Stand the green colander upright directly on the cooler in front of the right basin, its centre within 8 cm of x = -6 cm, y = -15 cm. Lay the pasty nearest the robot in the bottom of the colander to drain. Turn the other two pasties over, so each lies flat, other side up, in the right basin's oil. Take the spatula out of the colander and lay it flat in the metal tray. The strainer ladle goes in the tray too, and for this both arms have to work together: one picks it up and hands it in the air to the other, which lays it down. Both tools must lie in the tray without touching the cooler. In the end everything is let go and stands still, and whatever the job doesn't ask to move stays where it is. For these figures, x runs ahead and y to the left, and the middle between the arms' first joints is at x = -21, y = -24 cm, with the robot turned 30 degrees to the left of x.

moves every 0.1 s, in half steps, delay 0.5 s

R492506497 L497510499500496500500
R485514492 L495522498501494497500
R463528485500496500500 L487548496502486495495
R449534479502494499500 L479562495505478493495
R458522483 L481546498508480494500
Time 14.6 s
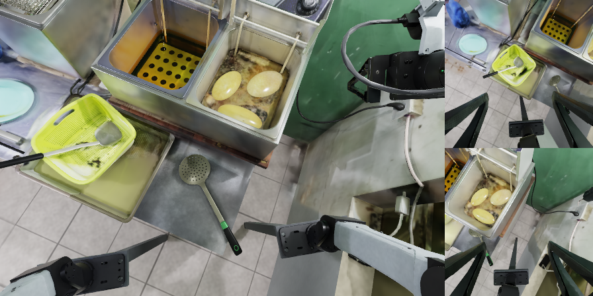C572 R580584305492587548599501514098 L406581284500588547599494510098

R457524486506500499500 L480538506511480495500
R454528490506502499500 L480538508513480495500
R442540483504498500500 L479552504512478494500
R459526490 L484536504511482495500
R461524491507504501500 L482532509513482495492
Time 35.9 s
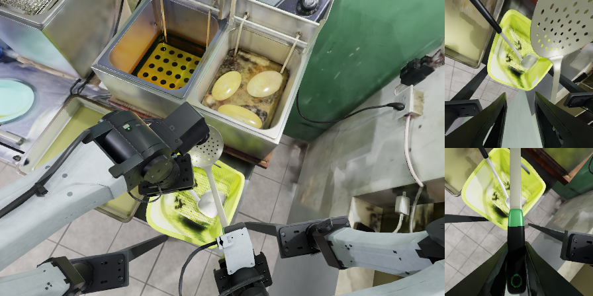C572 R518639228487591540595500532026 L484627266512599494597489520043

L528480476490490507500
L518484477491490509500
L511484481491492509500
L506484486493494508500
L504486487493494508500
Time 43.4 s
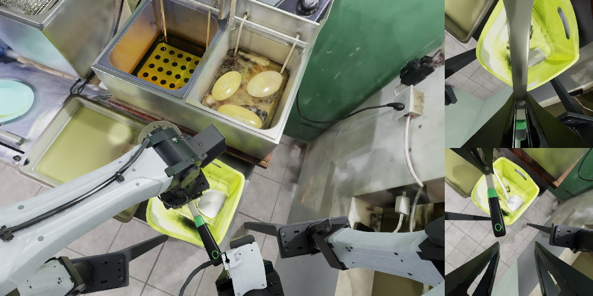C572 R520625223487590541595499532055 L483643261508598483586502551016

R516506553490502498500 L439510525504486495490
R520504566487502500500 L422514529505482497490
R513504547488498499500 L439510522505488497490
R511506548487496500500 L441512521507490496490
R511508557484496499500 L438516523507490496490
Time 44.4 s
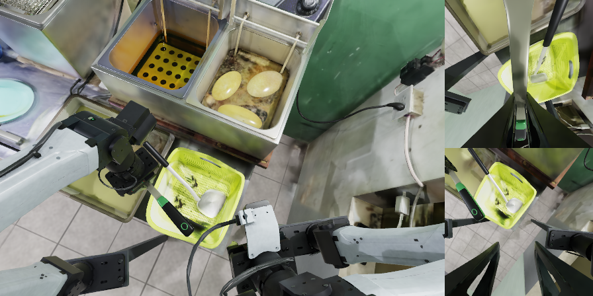C572 R524620238486594531597507522055 L457647269514598486569500573016

R502506553485490506500 L440530519504492500490
R498502548484486508500 L444538518503496501490
R494496555485486510500 L440544515503496501490
R496492576483492511500 L429552519503492501490
R488492560488490511500 L440544515503494501490
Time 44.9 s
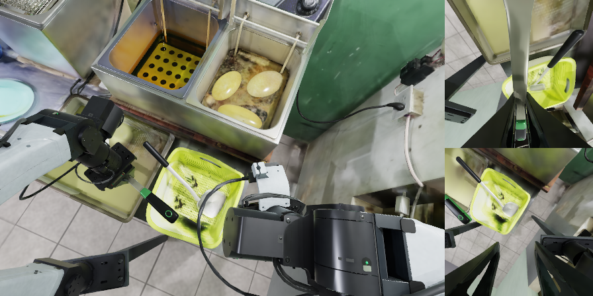C572 R529618252487597522598510514055 L443650274517598490559498581016

R487496558488486511500 L444546518503496501490
R489498562488488511500 L442548519503498501490
R491496579487492509500 L430556520503494501490
R488498565490490507500 L439546518
R486500565493488508500 L440542524505498502490
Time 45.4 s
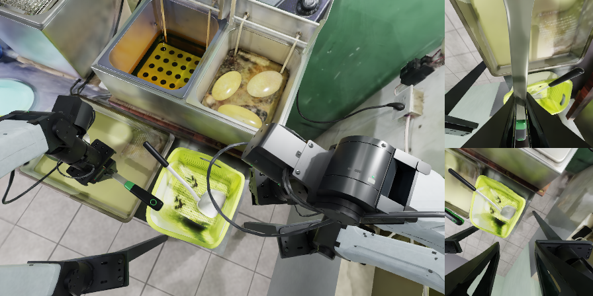C572 R533617265485598512599514509055 L430657277518598491551498586016

R486500570495488507500 L438544528506498504490
R488500587495492507500 L427550533506494504490
R487504572496492506500 L439542525506496504490
R485510566495492507500 L439544527506496504490
R482512570495494507500 L438546528505496502490
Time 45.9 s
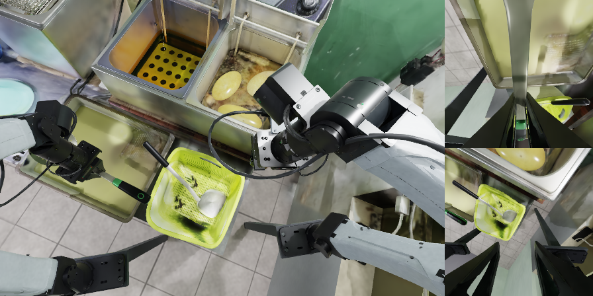C572 R533616277482598505598517509055 L420665279519598491546499589016

R480514584495496507500 L428556530504494503490
R485514562496496506500 L447542518
R479524560495496507477 L456550516
R473530566493496508477 L459558517
R473530566495498507487 L464558516504502503490
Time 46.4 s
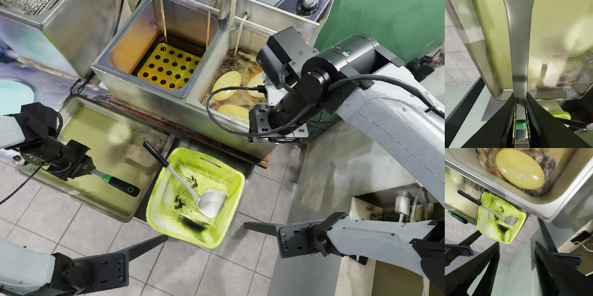C572 R532616290481598501598519508055 L408673283520598493540498592016

R471542567492500506476 L467550510
R466546565490500507477 L475538508505502504490
R469538558493500508489 L481528512505504504490
R469548558492500506490 L487520509
R468552561489502505490 L490512503
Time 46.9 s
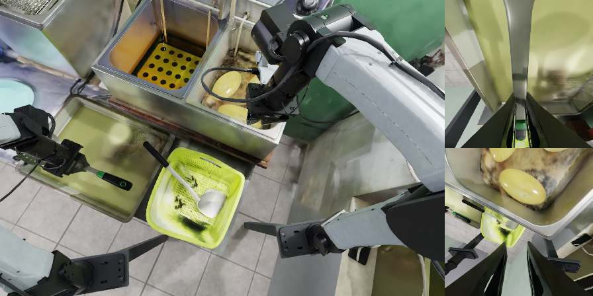C572 R529619303480598497598520507033 L399683286520598493537499593016

R464550566490502507500 L491508500
R462558567488504506500 L493508499
R463560559485504506500 L493508499
R462556558485504506500 L495508498
R476544537487504505500 L496508497
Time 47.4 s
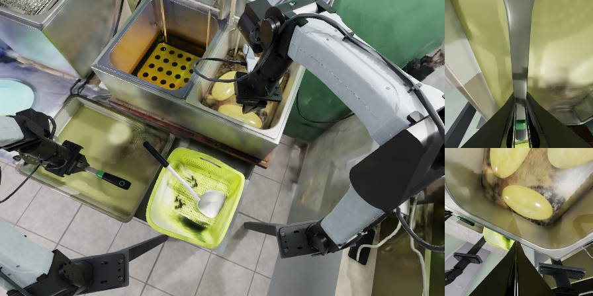C572 R523625313479598492598521504000 L397687287520598495537498593016

R476534506486504503500 L498504496
R472524485486504503500 L500502496
R463522485488504504500
R461526486488504504500 L503500496
R464530487488502504500 L503500496
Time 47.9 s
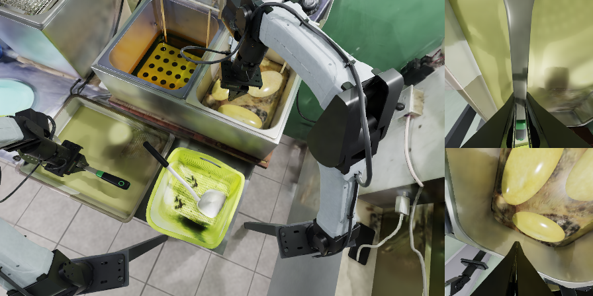C572 R515634326478597488597523502000 L396688288518598495538497593016

R471528488490502503500 L503500496
R478524491491502505500 L503500496
R479522490493502504500 L503500496
R478522489493502504500
R476522488493502504500
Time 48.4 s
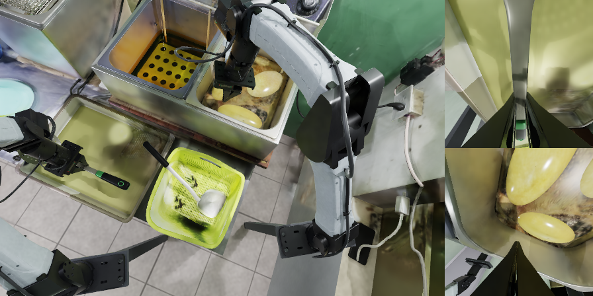C572 R511634323477596484597523499000 L395688288518598496538497592016

R479524490493502504500
R486524494493500504500
R490524498495500503500
R494524501
R494524501
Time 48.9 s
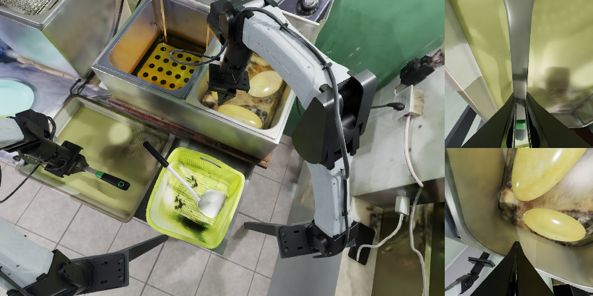C572 R508635321477596483597523497000 L396688287518598495538497592016

R494524501
R494524501
R496522500
R498516501
R500506500
hold
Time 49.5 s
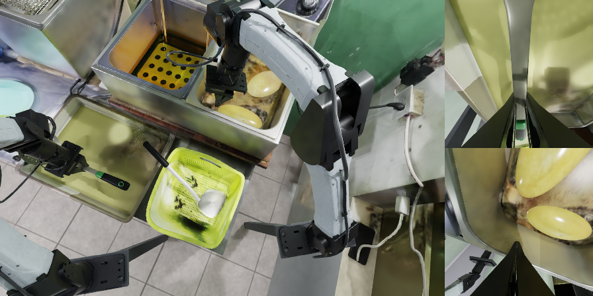C572 R507635320476595482597524497000 L396688287518598495538497592016

hold
hold
hold
hold
hold
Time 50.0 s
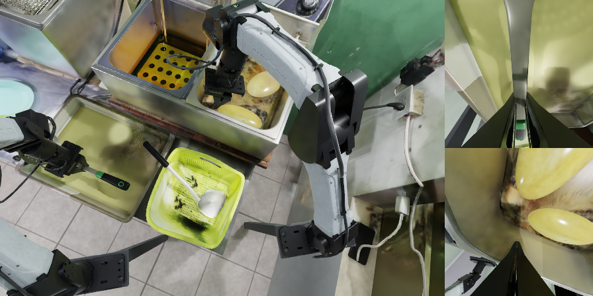C572 R506638320476595480597524496000 L396688287518598495538497592016

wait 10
R500522496500496500500 L504510498
R497548490500492500500 L508518498
R496570493501492502500 L513540495
R491572505506494504500 L517558498
R486558512510496506500 L515568499
R486548507507498505500 L513564503
R486528503505498504500 L504552512505498502490
R488514499 L498542514506498504490
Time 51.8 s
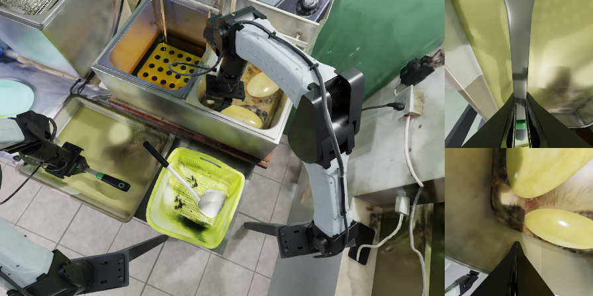C572 R508645318479595476598521497000 L396689286519598494538498592016

R496506500 L498530514505498502490
R502506504 L498520514
R514506511 L499514512503498501530
R525506519 L501514511503498501530
R533506521 L500512509503498501523
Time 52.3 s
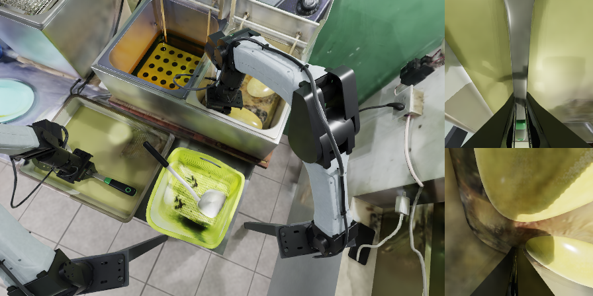C572 R508653319477595480597523498000 L399699284519598493539499592016

R541504526 L501512511
R546506528 L500498509
R543506527 L500480509
R541506526 L499448507
R540510525 L499418507
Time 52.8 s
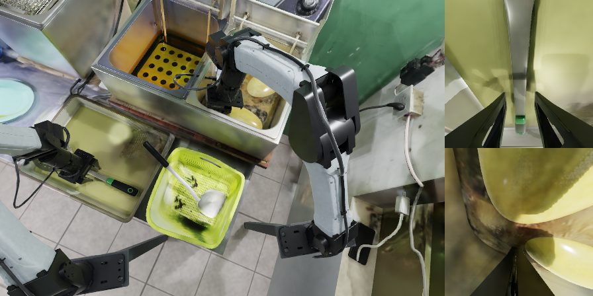C572 R509653321476595480597525500000 L398701284518598494538499592044

R534512518 L499408507
R531514516495498496500 L511402503505502504500
R530514514495498496500 L523406493504504507500
R526514511495498496500 L529418483502506508500
R523514510 L537420488506510517500
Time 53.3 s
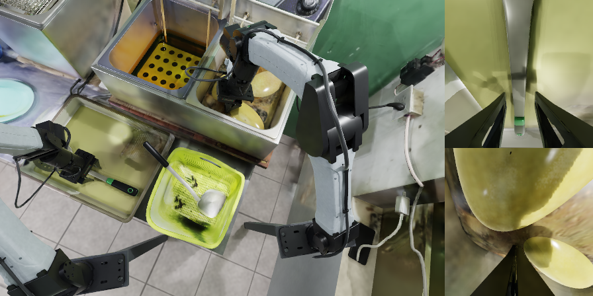C572 R516652326474595481597526500000 L398698285518598494538499593044

R520514508 L543424491512512523500
R516514505 L538438492510510524500
R507502501 L538438500517512529505
R501490497 L537438506520512535505
R498488496 L529444503519508533500
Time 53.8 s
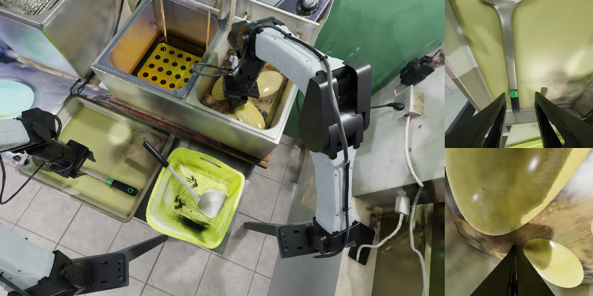C572 R520652328474595481596526501000 L402682287514599499541494591044

R498462496 L538432512525512535500
R502438499501502493500 L540426513529512539500
R509440500507500487514 L549426508528512542505
R516456492512498480514 L555430510529512539505
R518472486511498481511 L531448504521504532500
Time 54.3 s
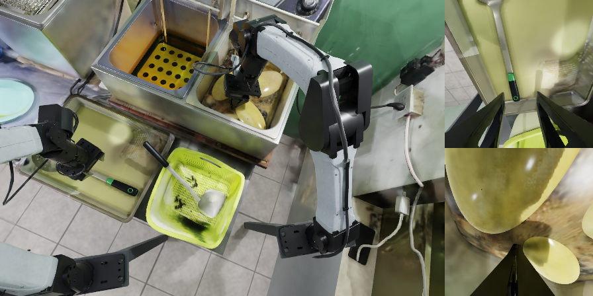C572 R520651328475595480597526501000 L415671286500600506554495584049

R522470486513498482524 L530462498516498528500
R529468490514498484524 L539470498515498526500
R529472492515498486513 L541470501514498522500
R527472495516498487525 L554478508514496518500
R524474499516498487524 L557488514512492514500
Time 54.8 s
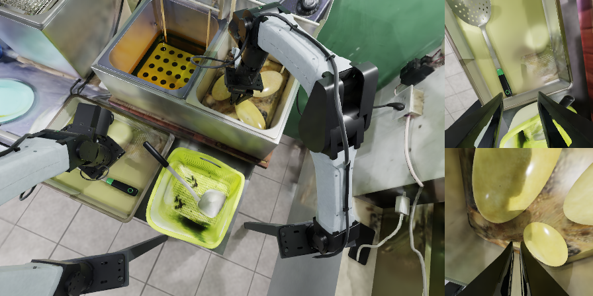C572 R521645327481597482598520503013 L430659289483596523567494574053

R524474499516498487513 L564500510508492512500
R522474500516498487525 L564502506507492510500
R521474498517498489524 L550500506508492507500
R516476501515498490513 L537498506508492507500
R514478502514498493500 L527498504505492506500
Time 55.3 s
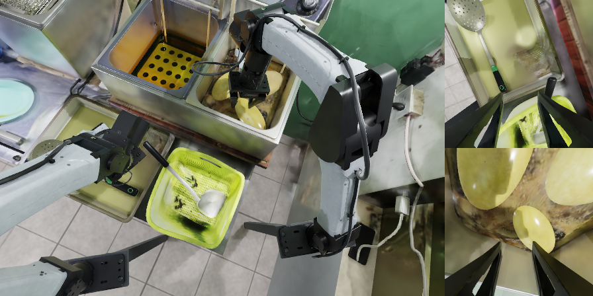C572 R527641324490598486599511506060 L442657288475592529570496572053

R510480506512498494500 L521498505505492506500
R509484504511498495500 L514496506504494507500
R509484504512498492512 L510496506504496507500
R508484503513496491512 L507494505504496507500
R508482503515496490507 L506494504504498507500
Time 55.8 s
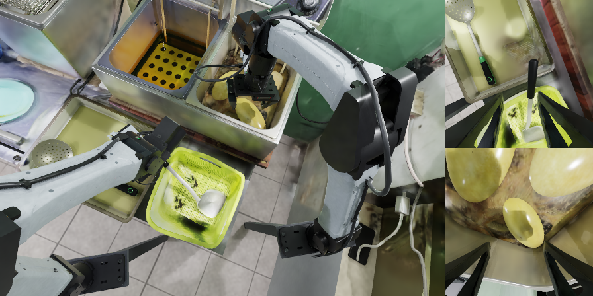C572 R530638322496600491600505508085 L456659289473592530569497572053

R507480505515496490500 L506494504504498507500
R508480507517498489500 L506494504504498507500
R507484510513498491500 L501494506504498507500
R506486508512500494500 L496494505504498507500
R503486510510500497500 L491492505504498507500
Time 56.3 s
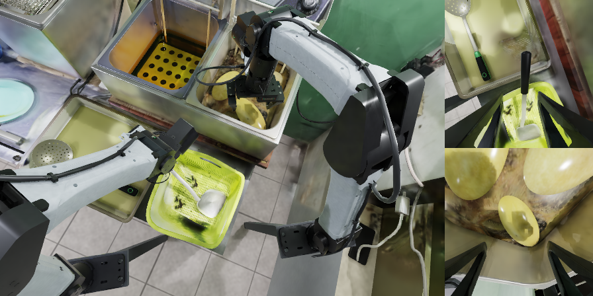C572 R532638320500600494600500510097 L460660289473592530568496573053

R503486510510500497500 L489492505504500507500
R500486509508502498500 L489490505504500507500
R500486509508502498500 L491490505504500507500
R499486507506502499500 L491492505503500505500
R499490507 L495494503
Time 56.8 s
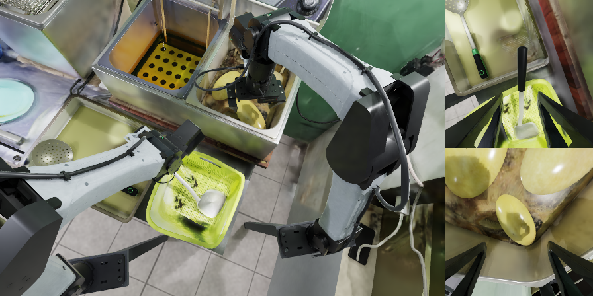C572 R533637320505600497599496512097 L463661289473592529567496574053

R498492505 L496496502
R498496505
R497496504
R497496504
R497496504
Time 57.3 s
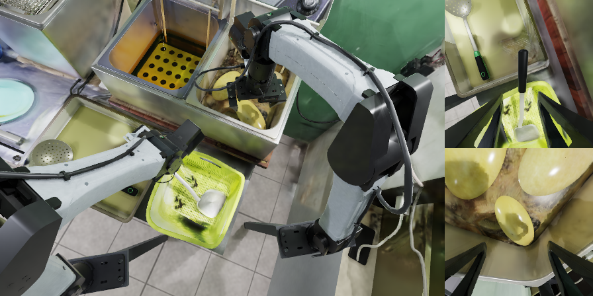C572 R534636321506600500599494511097 L462660289470590531567497574053

R497498504
hold
hold
hold
hold
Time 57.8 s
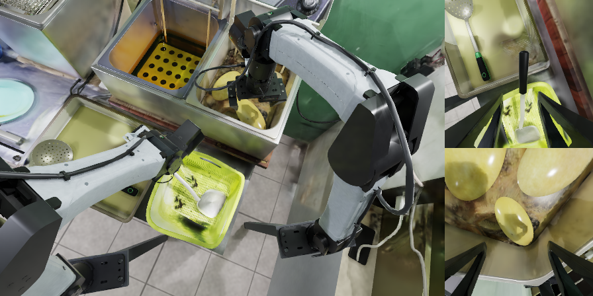C572 R534636321506600501599494511097 L461660289470590531567498574053

R501502497497488504500 L500510504
R502502499496476506500 L497524511502502499500
R507502501495464512500 L493548522502504499500
R511502503494454514500 L486574530
R518502504493448517500 L475586526498504501500
R522504504493446517500 L473582523
R517518498492448515500 L482562518
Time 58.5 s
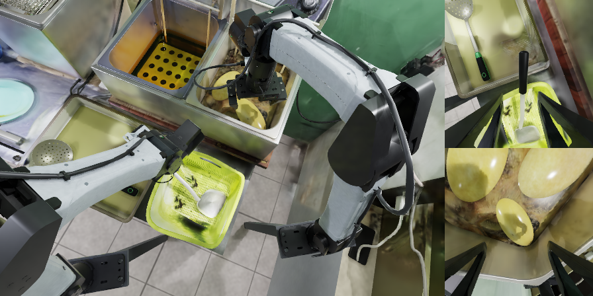C572 R533635322505600501599495514097 L462660290470590531568497574053

R508530494492452515500 L490548516
R501558488493466513500 L494534510
R496580488496478509500 L494526501
R498568492496488506500 L492522497
R496562500499492507500 L492520493
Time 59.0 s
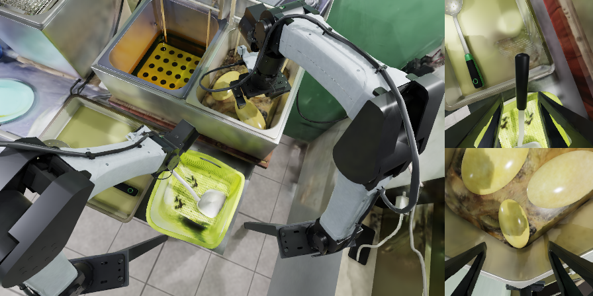C572 R536635325497600500592503540097 L458672295470590531568497573053

R493564504501496506500 L491520491
R495570496497496504500 L488520490495502503495
R497570490495498503500 L491518491495502503495
R497554495495498503500 L495510494496500502490
R500546491492498502500 L499504498499500498490
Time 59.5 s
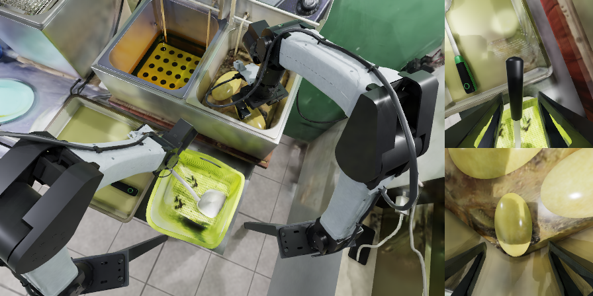C572 R537644323494600497585506552097 L459674297472590534569495572053

R502540490489498501500 L502500499499500498490
R503538485489498501500 L502500499499500498490
R503538485489498501500 L503498501500500500490
R502536483489498501500 L502498499500500500490
R502532483488498499500 L503498501500500500490
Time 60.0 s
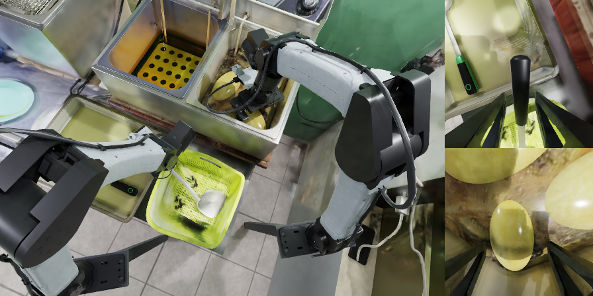C572 R536650325493600500585506553097 L457676296470590532569497572041

R503520487491498500500 L503498501500500500490
R503510487493498499500 L502498499500500500490
R503504487 L500498500500500500490
R501502488 L498484501500500500495
R503502489 L496470502500500500495
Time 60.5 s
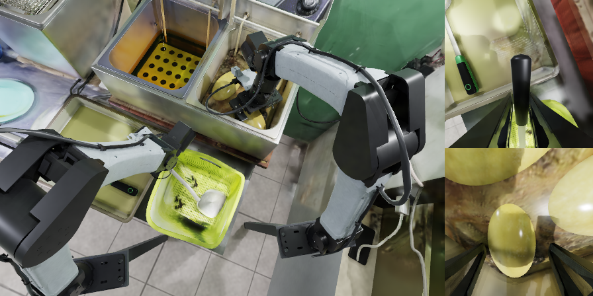C572 R536653325492600499585507553097 L457676296471590532569497572022

R503502489 L493442504500500500495
R504502491 L488412508502500499505
R503502492 L492402515
R504500494 L489394519504500495500
R502500495 L485400514
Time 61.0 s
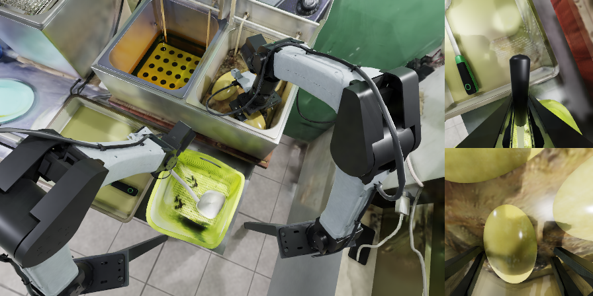C572 R536654324492600498584508553097 L457676295471590531570498572021

R502500495 L478406509
R502500495 L484430504
R502500495 L488436504
R502500495 L490442503
R500500496 L490440507
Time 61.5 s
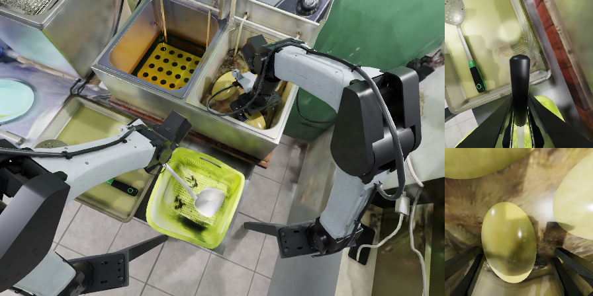C572 R536654324492600497584508553097 L455662297471590531569497572021

R500500496 L492438511505502497500
R500500496 L494444510505502497500
R500500496 L495450507505502497500
R500500496 L497460508505500497500
R500500496 L496460509505500497500
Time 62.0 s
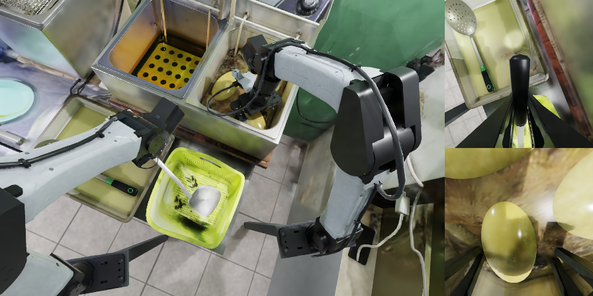C572 R536654324492600497584508553097 L451653297469591529569500572021

R500500496 L497458511507500496500
R500500496 L497454513506500495500
R500500496 L497452513508500494500
R500500496 L500458513509500495500
R500500496 L503466510507502496500
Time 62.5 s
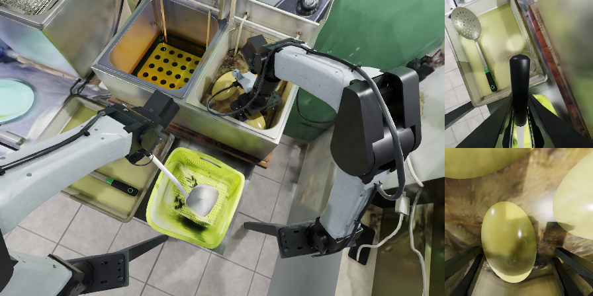C572 R536654324492600497584508553097 L450649298469591529569501572021

R500500496 L504472507507502496500
R500500496 L505472509507500496500
R500500496 L503472510507500496500
R500500496 L505472509507500496500
R500500496 L505474509507500496500
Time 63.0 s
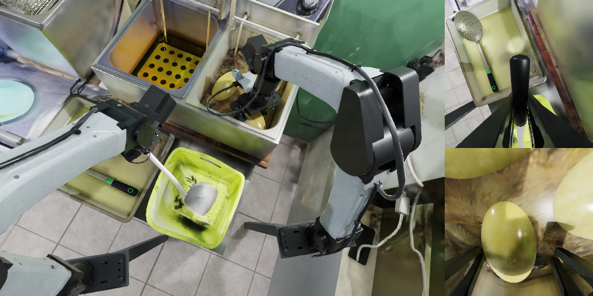C572 R536654324492600497584508553097 L449646298469591529569500572021

R500500496 L504482507505500497500
R500500496 L500494504
R500500496
R500500496
R500500496
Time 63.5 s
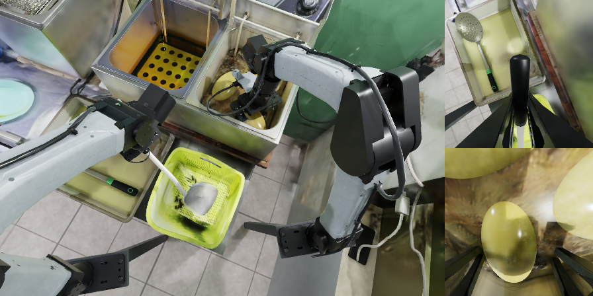C572 R536654324492600497584508553097 L449644299470590531569498572021

R500500496498500501495 L488504504499498498500
R500500496498500501495 L478506509498496496500
R501500497500500500490 L454510519494494492500
R499500503502500499490 L439514529492492488500
R498500505503500501490 L445514528494494488500
R499498512506500499490 L448514534493494486500
R500498513506502499490 L449518535492496484500
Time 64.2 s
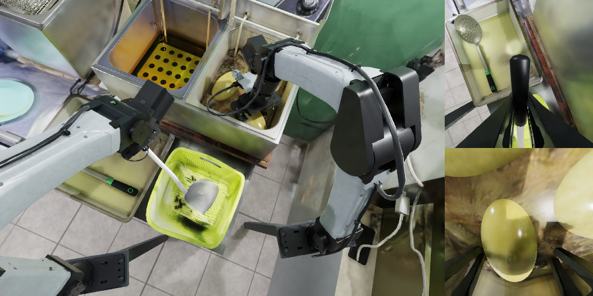C572 R537654323492600496584509553093 L448642300471590531569497573021

R502498517509502500490 L441524539489496483500
R501498520507502501490 L457528526489498488500
R500498518507502501490 L459534525487500489500
R498498517507502501490 L457534526488498486500
R497498515507500501490 L445536533486496482500
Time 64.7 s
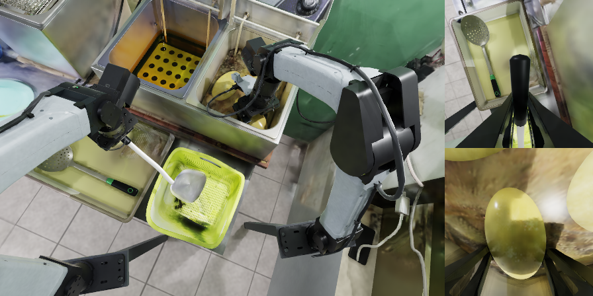C572 R536655321492599492584511553074 L434642305474593525562496579021

R498498514507500501490 L455532521489496488500
R499498512504500500490 L459538517487498489500
R499498512504502500495 L459546517486498487500
R499498512504502500495 L452552525486496485500
R498498510504500500495 L439562525487494484500
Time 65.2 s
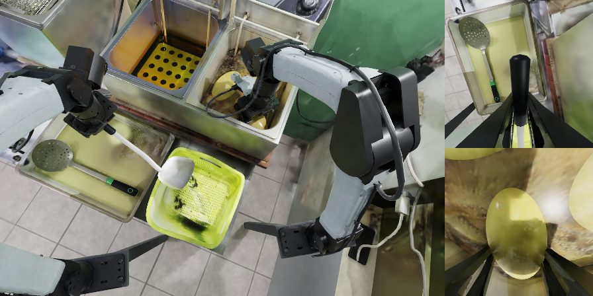C572 R536655321492599493584511553066 L421645312480596520556495583021

R498498510504500500505 L441566521487496484500
R498498510 L450568521487498484500
R497490508 L455574521488498486500
R496484506 L456580520488498486500
R497478504 L458586515490498485500
